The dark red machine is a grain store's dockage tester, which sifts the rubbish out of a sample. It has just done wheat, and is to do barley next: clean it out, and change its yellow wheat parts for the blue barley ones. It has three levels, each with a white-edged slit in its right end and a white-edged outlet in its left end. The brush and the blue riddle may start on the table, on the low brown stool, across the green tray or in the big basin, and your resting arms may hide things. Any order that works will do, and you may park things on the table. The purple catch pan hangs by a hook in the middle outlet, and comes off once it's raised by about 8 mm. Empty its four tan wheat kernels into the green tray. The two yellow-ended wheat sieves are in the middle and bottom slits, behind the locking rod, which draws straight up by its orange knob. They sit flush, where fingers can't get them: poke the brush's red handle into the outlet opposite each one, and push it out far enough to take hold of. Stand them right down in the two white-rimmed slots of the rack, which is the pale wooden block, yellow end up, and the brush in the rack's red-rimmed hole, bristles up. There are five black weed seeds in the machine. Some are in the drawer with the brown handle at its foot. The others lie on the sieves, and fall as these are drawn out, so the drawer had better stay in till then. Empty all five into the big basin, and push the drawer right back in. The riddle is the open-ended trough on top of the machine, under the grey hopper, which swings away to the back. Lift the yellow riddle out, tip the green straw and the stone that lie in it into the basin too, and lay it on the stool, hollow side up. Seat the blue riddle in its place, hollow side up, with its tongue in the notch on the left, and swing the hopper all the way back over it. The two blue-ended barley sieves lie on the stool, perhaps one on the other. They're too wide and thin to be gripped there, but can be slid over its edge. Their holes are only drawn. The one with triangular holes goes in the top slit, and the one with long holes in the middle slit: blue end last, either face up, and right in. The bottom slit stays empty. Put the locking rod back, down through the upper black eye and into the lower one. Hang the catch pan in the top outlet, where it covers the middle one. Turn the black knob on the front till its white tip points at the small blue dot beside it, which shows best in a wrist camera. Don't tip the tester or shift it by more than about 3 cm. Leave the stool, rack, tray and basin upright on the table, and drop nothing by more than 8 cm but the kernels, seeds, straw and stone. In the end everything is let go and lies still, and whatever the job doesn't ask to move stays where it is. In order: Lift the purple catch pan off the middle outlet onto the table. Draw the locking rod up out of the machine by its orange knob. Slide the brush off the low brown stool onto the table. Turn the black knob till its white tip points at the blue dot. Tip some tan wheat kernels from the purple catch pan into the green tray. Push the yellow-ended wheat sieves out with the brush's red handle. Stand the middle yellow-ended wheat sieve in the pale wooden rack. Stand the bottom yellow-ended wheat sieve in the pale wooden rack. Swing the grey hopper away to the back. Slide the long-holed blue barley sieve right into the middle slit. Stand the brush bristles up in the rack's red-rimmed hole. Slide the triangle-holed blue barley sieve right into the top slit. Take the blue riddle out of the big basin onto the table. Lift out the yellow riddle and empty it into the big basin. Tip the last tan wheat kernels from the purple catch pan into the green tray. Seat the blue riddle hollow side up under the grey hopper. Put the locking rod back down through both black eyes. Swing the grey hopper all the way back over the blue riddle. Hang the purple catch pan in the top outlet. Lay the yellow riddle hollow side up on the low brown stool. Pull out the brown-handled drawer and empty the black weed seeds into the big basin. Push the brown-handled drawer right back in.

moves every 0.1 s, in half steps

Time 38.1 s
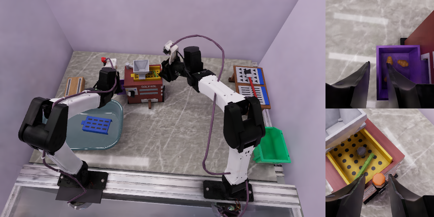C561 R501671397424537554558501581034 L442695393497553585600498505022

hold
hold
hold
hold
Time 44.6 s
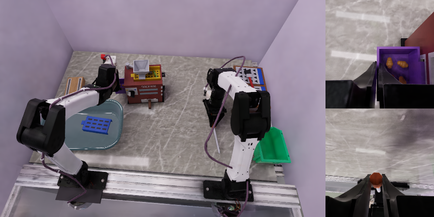C561 R562705342497595470600505508016 L441692393496555584600499505003

R531542474484504486490 L500496502
R533544470482504488490 L500496502
R532540468482504488490 L502496502
R530534468484504488490 L500496502
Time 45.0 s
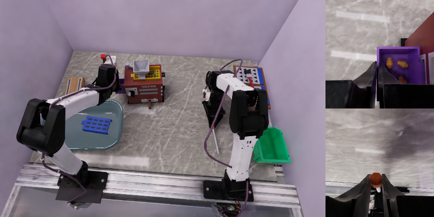C561 R563709342498595469600504508016 L441692393496555584600499505003

R526530469485504490490 L500496502
R526530469485504490490 L500496502
R526530469485502490490 L502496502
R526532467485502490490 L502496502
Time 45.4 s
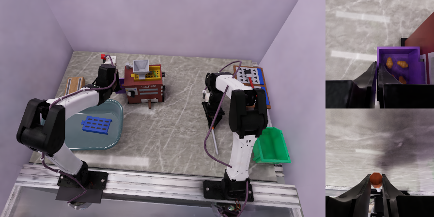C561 R563712343498595470600504507016 L441692393496555584600499505003

R526524465485502490490 L500496502
R528518464483502490490 L500496502
R528512464483502490490 L500496502
R528510464483502490490 L502496502
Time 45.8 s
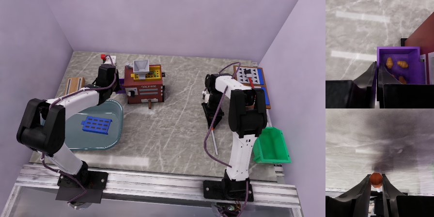C561 R563714343498595470600504507016 L441692393496555584600499505003

R528510464483502490490 L500496502
R528508464485502490490 L500496502
R524508467485502490490 L500496502
R517504472487502493490 L500496502
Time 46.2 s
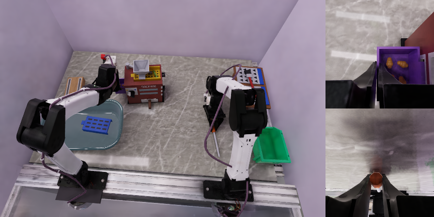C561 R566715340501594466600501506016 L441692393496555584600499505003

R508498483491500495490 L500496502
R503496490
R497496494 L502496502
R496496497
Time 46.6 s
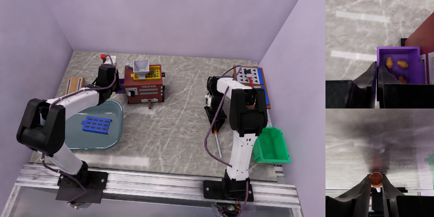C561 R567715338503593463600499506016 L441692393496555584600499505003

R496498500
R496498500
R496500502
R496500502
R496500502
R496500502
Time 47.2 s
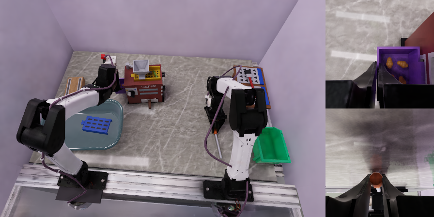C561 R567715338503593463600499506016 L441692393496555584600499505003

hold
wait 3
R498500502502500502514 L484498500
R498500502502500502514 L470500500502498500498
R498500502502500502514 L451490494
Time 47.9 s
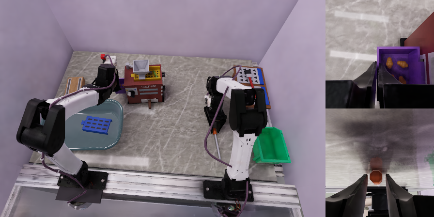C561 R567715338503593463600499506028 L441692393498555583600498504003

L432480486
L435452476
L444432466503496506500
L468436453495498509500
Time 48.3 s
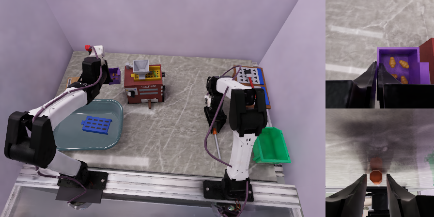C561 R567715338503593463600499506029 L435669395499538593599490505003

L485518445472502515500
R507456509506500501500 L487568429448502520500
R507454509506500501500 L486630431434502524498
R507456509 L486646435434502524498
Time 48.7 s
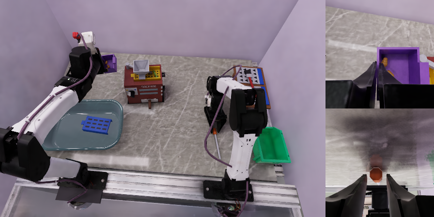C561 R567714338503593463600499506029 L435653393500530595599487504003

R507462509506500501500 L485648445440502523498
R507472509 L486654451442502523498
R507476507 L487652455444502523498
R505476509 L487648457446502523498
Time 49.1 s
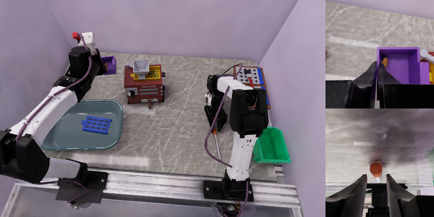C561 R567712338503593463600500506029 L435654392500534594599488505003

R505478509 L487642461448502522498
R510440513510500501500 L490586449452502520498
R532416528522502501500 L507532427460504517498
R550396546536502502500 L525462406471506514498
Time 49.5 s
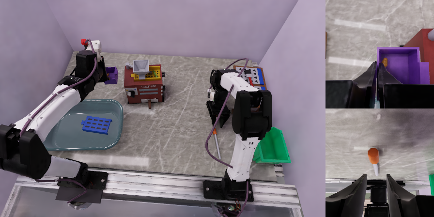C561 R569703342501595470600500506029 L436665387499550586600495504003

R557402552540502501500 L548434410487506508498
R554422548536500500500 L554432411495506505498
R547442543530496498500 L552464413494502503498
R532470530520494498500 L528496432488498503498
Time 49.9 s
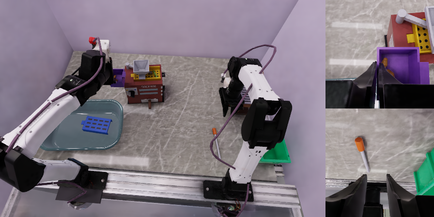C561 R577689349500600490600501503029 L448655376505550587600497495003

R532472534522496497500 L529508440488496503498
R535466540526496499500 L531508440492496501498
R542456551532498500500 L544506434494496501498
R534462548530498498500 L537504441
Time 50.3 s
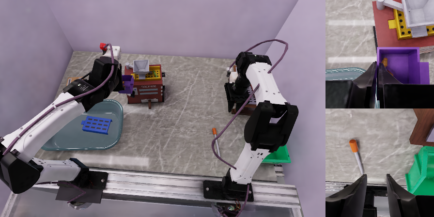C561 R583683352500600500600500504029 L458655369509551586600497491003

R536466550532498500500 L531510440494496503498
R534470552532498500500 L527514442494494503498
R536468564538498501500 L539516435495496505498
R532474563536498500500 L530516444493496505498
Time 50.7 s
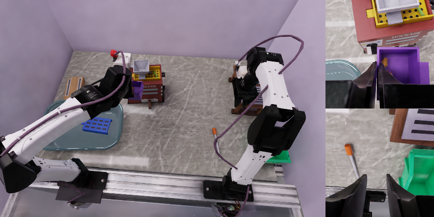C561 R588678355499599511600500503029 L468656361513550585599496487003

R534474566538498499500 L528518444493496505498
R537476570540498499500 L526520449493494507498
R540474578544496501500 L538520445495494507498
R533478573540496499500 L531518454495496507498
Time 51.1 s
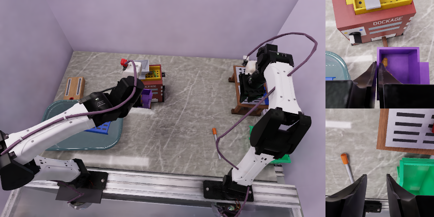C561 R593675360499597523600501502029 L478658353517551584598496483003

R533478575542496499500 L533514458495496507498
R538480578544498499500 L531508460497494506498
R544482581546498498500 L543504453497494506498
R535488572540498499500 L533508458497496506498
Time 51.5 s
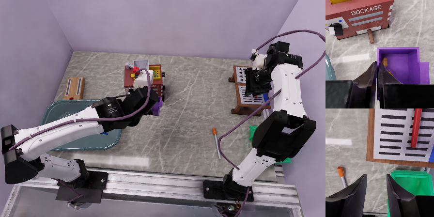C561 R599671366499593538600501502029 L488659346520552583598495479003

R535494570540496499500 L531510458497496508498
R537498570540496499500 L527510460499494508498
R541496576544496499500 L541506455499496508498
R535494570540496499500 L531508460499496508498
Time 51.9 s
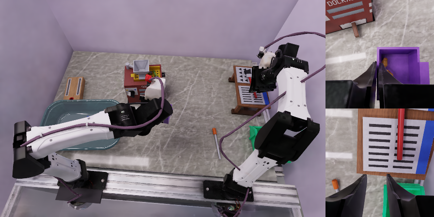C561 R605671370498587549600501501029 L498660339524552582597494476003

R535490574542496499500 L528518464499496510498
R539486576544496499500 L526524469501494510498
R542486580548496498500 L538530465501496510498
R535486570542496497500 L529524472501496510498
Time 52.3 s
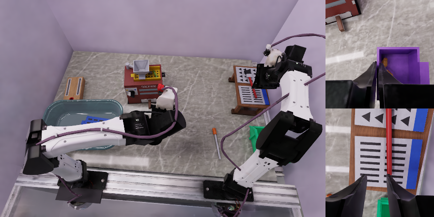C561 R610671376498580560600502501029 L507664332526553581596494473003

R523486558534496496500 L522540481501494510498
R512486547526496495500 L513550494503492508498
R505490540520496496500 L520564498505492507498
R502494534516496496500 L514558500505492505498
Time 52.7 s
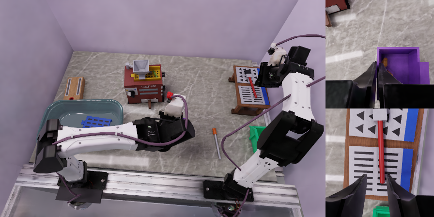C561 R612670378498576565600502500029 L513670330527553580596494472003

R502496530514496498500 L508574503503494508498
R502496530514496498500 L501584512503492510498
R501496528514496496500 L502594518503492508498
R503496524512498497500 L496582519503492510498
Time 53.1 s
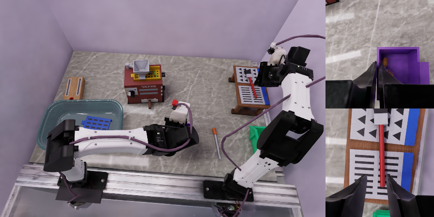C561 R612670380498574567600502502029 L517681329527553580596494472003

R502494520508498497500 L498584516503492508498
R502492516506500497500 L502582516503492508498
R499494510 L504584516505492505498
R499496506 L496580515503492510498
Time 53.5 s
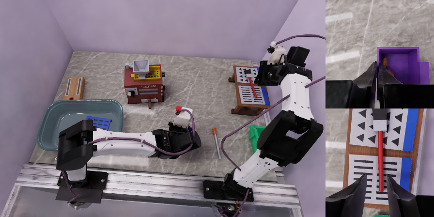C561 R612670382498572570600500502029 L521693330527553580596494472003

L487572512503494510498
L483556512503492508498
L481550510503494508498
L477550511503494510498
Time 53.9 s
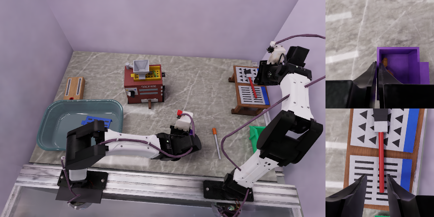C561 R612670382498571570600500503029 L523699330528553580596493472003

L473546509503494512498
L473542507503494512498
L473538507503494512498
L471538508501494512498
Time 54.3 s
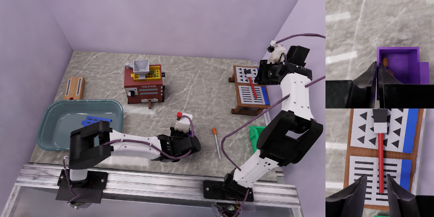C561 R612669382498571571600500503029 L524703331528552580596492472003

R502506498 L467538510502492514498
R502508498 L467540508502492514498
R502508498 L467536508502494514498
R500506498 L466530506502494514498
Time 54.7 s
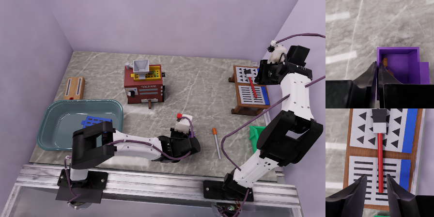C561 R612669382499571570600500502029 L524705331529552580596492472003

R500506498 L465524508502492514498
R500506498 L466522506502494514498
R500504500 L467522508502494516498
R500504500 L467522508502494516498
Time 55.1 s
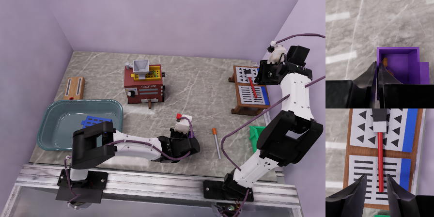C561 R612669382499571570600500502029 L523706331528552581596492472003

R500504500 L468520506502494514498
L470516506502494514498
L476510503501496510498
L482510502499498508498
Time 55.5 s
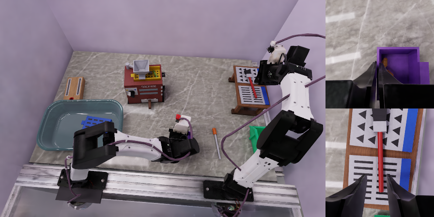C561 R612669382499572570600500502029 L521707331525551582596495474003

L486510500499498506498
L488510499499500506498
L490510499497500506498
L490510499497500506498
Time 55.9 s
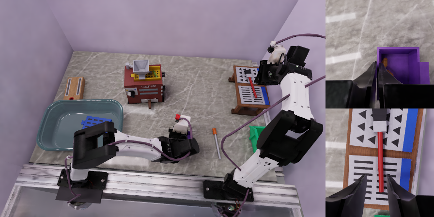C561 R612669382498572570600500502029 L521707332524551582597495475003

L490510499497502506498
L494508499
L494508499
L494508499
L494508499
L494508499
L494508499
L494508499
L494508499
L494506499
L496506497
L496506497
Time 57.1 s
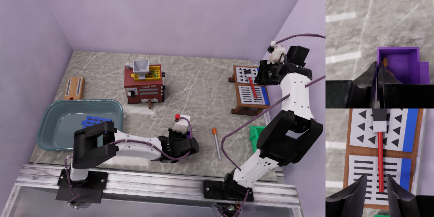C561 R612669382498572570600500502029 L521707332524552582597495475003

L496506497
L496506497
L496506497
L496504497
L496504497
L496504497
R502512520504500500500 L496504497500502504520
R505524542508500497500 L496504497500502504520
R504542554508498497500 L500502496500500502518
R505556558506498497500 L522488499503500490500
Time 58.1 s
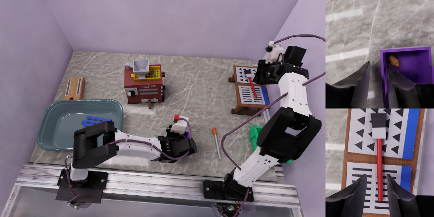C561 R613673387498571571600500503029 L517710332520555581597502475022

R502564548500498500500 L526484499503500488500
R501568538498500500500 L526486499503500488500
R499548526 L526464495503502490500
R500526516 L525442491503502490500
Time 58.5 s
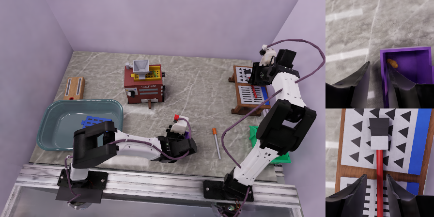C561 R612682391497572569600501504029 L517710332520555581597502475022

R502512518 L514414484503500488500
R505510524506502497500 L505390477504496483500
R505514526 L503382475506496479500
R503518524 L495380505510488469500
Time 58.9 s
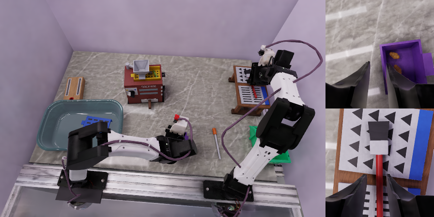C561 R612685393497572569600501503029 L514704328519557580596505473022

R501514522 L480390539514480462500
R501510522502500498500 L463406565515474460500
R502504518 L463426563516476466500
R502504514 L460428569518474464500
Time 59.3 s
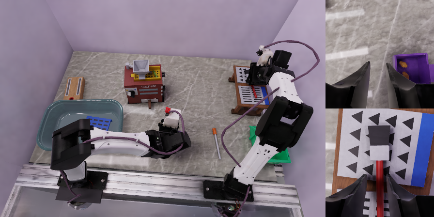C561 R612686395497572570600501503029 L508697333518554582598499480022

R501504510 L466422571519474459500
R501504508 L459418575521472457500
R501504508 L471420564520476461500
R501504508 L471418564522476461500
